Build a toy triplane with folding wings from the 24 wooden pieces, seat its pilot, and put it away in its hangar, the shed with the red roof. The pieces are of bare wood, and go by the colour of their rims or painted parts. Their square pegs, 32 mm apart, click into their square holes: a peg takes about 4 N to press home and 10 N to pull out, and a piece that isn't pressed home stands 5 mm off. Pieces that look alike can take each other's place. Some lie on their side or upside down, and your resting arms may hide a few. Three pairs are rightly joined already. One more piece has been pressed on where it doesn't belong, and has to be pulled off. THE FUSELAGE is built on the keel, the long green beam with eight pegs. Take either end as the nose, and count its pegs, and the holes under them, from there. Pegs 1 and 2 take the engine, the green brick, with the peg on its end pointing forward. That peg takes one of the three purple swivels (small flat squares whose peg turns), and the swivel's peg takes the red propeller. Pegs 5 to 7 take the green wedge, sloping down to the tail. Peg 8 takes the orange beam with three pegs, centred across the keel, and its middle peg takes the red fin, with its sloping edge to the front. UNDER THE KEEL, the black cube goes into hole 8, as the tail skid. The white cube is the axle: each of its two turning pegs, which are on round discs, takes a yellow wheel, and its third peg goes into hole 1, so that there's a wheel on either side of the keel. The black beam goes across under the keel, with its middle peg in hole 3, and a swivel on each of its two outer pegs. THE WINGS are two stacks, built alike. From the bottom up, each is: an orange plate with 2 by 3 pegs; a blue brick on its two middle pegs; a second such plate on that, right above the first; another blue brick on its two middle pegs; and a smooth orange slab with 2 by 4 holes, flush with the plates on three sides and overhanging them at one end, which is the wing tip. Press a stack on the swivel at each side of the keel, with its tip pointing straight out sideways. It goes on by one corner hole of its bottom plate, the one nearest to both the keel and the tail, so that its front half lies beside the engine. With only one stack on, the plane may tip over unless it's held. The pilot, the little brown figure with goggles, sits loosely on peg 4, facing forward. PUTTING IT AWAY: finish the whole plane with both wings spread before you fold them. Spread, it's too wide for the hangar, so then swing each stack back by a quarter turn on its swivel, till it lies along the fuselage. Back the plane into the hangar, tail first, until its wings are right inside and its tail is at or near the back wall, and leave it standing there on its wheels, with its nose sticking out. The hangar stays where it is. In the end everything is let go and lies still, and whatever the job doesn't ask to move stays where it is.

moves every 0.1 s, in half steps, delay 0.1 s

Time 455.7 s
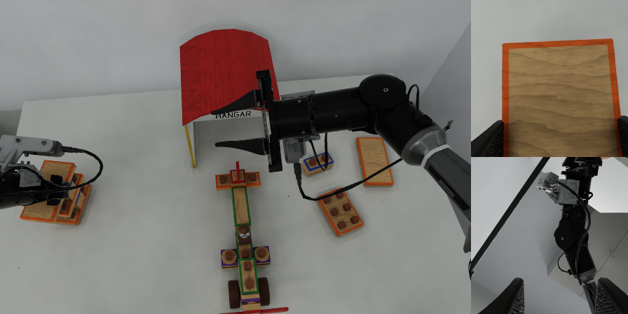C559 R491614327402520500511557418044 L406670331507587548599499488063

R537548514508512481540 L502508496496500500512
R546560519510516477535 L502508496498500500510
R553572528513518473515 L500506496
R557578536515522469505 L500504498
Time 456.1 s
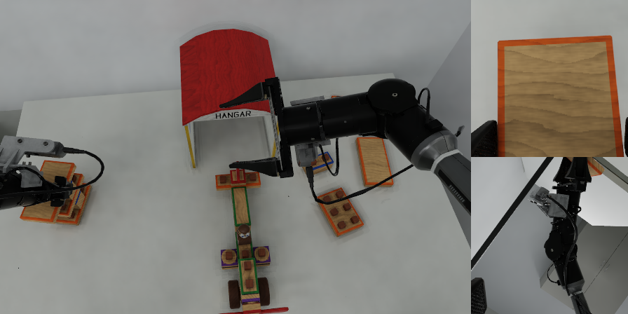C559 R496619326404528502515558420090 L406671330507588547599499488074

R556576542515524469500 L498500500
R559578548517526468500 L497474490
R562582557520530466500 L494450479
R562580563522532466500 L493438473502500500500
